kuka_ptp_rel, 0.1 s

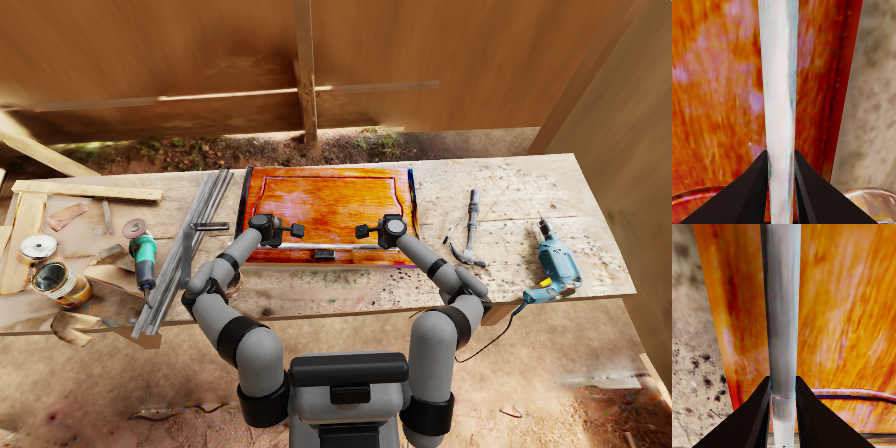R joints -34 33 -44 -93 -40 40 -83, 505 -174 73, -1 -1 -100, 100 -7 -1, 17. L joints -49 35 -56 -74 -20 23 -70, 529 212 76, 0 -1 -100, -100 6 0, 18. Camera -109 20 1234, 52 -2 -85, -5 -100 -1

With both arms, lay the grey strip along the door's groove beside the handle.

R: PTP_REL {A1 -0.31, A2 -0.40, A3 -0.50, A4 1.43, A5 0.87, A6 -0.52, A7 1.21}
R: GRIP(0.0)
L: PTP_REL {A1 0.48, A2 -0.67, A3 0.44, A4 0.97, A5 -0.67, A6 -0.39, A7 0.17}
L: GRIP(0.0)
